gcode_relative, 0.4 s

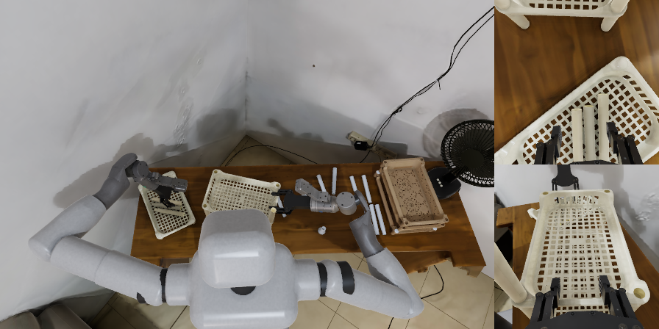R 297 -121 218, 22 90 -38, 97 -23 0, 48. L 367 275 99, -6 -35 -94, -99 15 0, 55. Camera -84 2 1246, 46 -3 -89, -3 -100 1

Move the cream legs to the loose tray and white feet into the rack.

T2 G91 G1 X-21.1 Y-52.8 Z66.5 A-15.3 B2.0 C3.0 S55.5
